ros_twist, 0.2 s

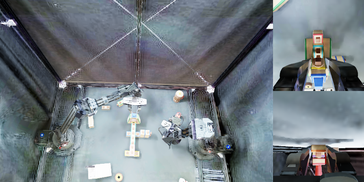R 159 -287 16, 74 -44 -51, 51 86 0, 30. L 178 12 122, -33 0 -94, -3 -100 1, 28. Camera -220 6 1246, 44 0 -90, 3 -100 2

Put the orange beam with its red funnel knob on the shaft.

right_twist: {linear: {x: 0.000, y: 0.000, z: 0.000}, angular: {x: 0.00, y: 0.00, z: 0.00}}
right_gripper: {position: 0.000}
left_twist: {linear: {x: 0.000, y: 0.001, z: 0.013}, angular: {x: -0.01, y: -0.02, z: 0.00}}
left_gripper: {position: 0.029}
